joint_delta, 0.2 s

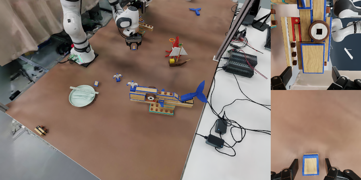R joints 42 13 2 -151 -1 164 105, 300 -226 19, 0 1 -100, -86 -51 0, 59. L joints 1 28 -44 -169 -118 104 106, 49 105 145, -24 -97 0, 1 -1 100, 84. Camera 838 -1160 901, -28 50 -82, 88 48 -1

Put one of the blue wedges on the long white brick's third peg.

R502501496503486497498499 L500500500500500500500501
